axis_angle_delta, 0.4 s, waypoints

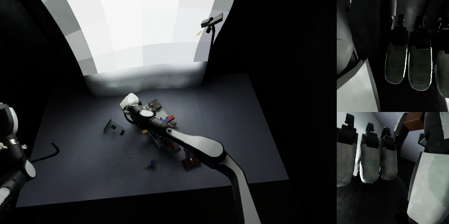R 564 130 83, -25 46 -85, -89 -45 1, 22, tips 51 98 65, 57 53 70, 21 75 0, 32 74 -16, 44 72 -32. L 417 550 521, 4 79 61, 99 6 -13, 47, tips 36 -110 69, 39 -40 77, 15 -76 5, 30 -74 -7, 46 -73 -20. Camera 135 9 953, 45 -5 -89, -11 -99 0

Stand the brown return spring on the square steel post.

right position: 0.0 0.0 -0.2; rotation: -0.63 -0.37 0.69 0.9; gripper: 3.7; thumb: 0.0 0.3 0.1; index: 0.0 -0.1 0.0
left position: 0.0 0.0 0.0; rotation: 0.29 0.88 -0.37 0.2; gripper: 5.3; thumb: 0.0 0.1 0.0; index: 0.0 0.0 0.0; middle: 0.0 0.0 0.0
